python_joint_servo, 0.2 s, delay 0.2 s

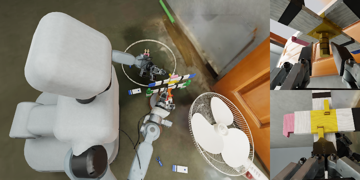R joints 141 -54 140 111 124 0 -6, 363 181 448, 39 92 0, 0 0 -100, 0. L joints 82 -52 -27 -81 96 -4 -76, 385 244 439, 57 -67 47, 73 16 -66, 29. Camera 159 -190 1290, 1 38 -93, 100 -3 0
right.servo_j([2.457, -0.939, 2.450, 1.937, 2.164, 0.003, -0.107])
right.gripper.move(0.000)
left.servo_j([1.437, -0.907, -0.470, -1.416, 1.668, -0.071, -1.328])
left.gripper.move(0.029)

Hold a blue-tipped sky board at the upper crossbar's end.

right.servo_j([2.466, -0.880, 2.479, 1.930, 2.201, -0.044, -0.143])
left.servo_j([1.524, -0.886, -0.512, -1.418, 1.649, -0.057, -1.381])
left.gripper.move(0.030)
